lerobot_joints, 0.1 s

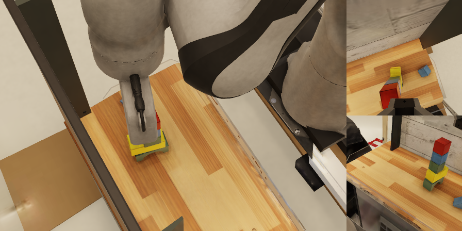R joints -13 -20 -5 -169 -4 150 50, 316 -98 198, 2 -1 -100, -32 -95 1, 0. Camera 432 216 851, -20 -35 -91, -87 50 0
{"j1.pos": -13.3, "j2.pos": -20.3, "j3.pos": -4.5, "j4.pos": -168.8, "j5.pos": -4.1, "j6.pos": 149.5, "j7.pos": 49.7, "grip.pos": 0}

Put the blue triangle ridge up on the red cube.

{"j1.pos": -9.1, "j2.pos": -17.2, "j3.pos": -4.9, "j4.pos": -172.0, "j5.pos": -3.6, "j6.pos": 156.2, "j7.pos": 45.0, "grip.pos": 3}
